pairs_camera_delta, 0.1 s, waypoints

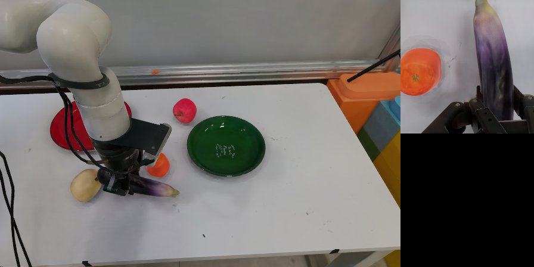R -163 121 626, 1 66 75, -27 72 -64, 33. Camera 613, -1 -67 -74

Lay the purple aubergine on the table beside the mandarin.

position x=+0 y=+24 z=+27 rotation rx=-0.3 ry=+0.0 rz=+0.1 grip=-33
